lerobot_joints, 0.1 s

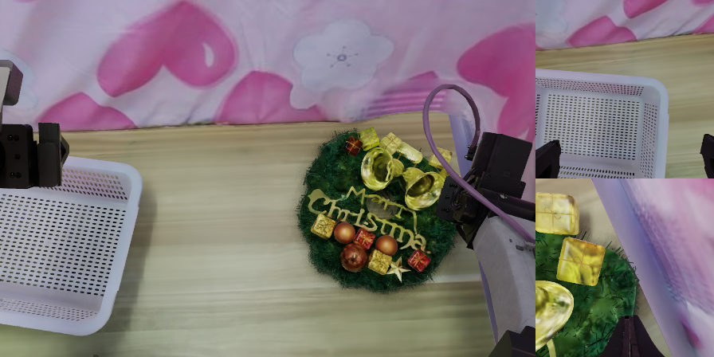R joints -16 85 48 -26 11 -1, 315 -351 98, 37 -31 -88, -34 -92 18, 0. L joints 13 76 93 -79 6 10, 283 275 324, 49 1 -87, 1 -100 0, 90. Camera 57 -26 839, 36 1 -93, 4 -100 0
{"right_j1.pos": -15.8, "right_j2.pos": 85.2, "right_j3.pos": 47.7, "right_j4.pos": -25.9, "right_j5.pos": 11.1, "right_j6.pos": -0.8, "right_grip.pos": 0, "left_j1.pos": 12.6, "left_j2.pos": 75.6, "left_j3.pos": 93.4, "left_j4.pos": -79.0, "left_j5.pos": 5.6, "left_j6.pos": 10.3, "left_grip.pos": 100}

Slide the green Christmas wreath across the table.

{"right_j1.pos": -16.7, "right_j2.pos": 87.0, "right_j3.pos": 46.3, "right_j4.pos": -22.4, "right_j5.pos": 10.6, "right_j6.pos": -1.6, "right_grip.pos": 0, "left_j1.pos": 12.6, "left_j2.pos": 75.6, "left_j3.pos": 93.4, "left_j4.pos": -79.0, "left_j5.pos": 5.6, "left_j6.pos": 10.3, "left_grip.pos": 100}
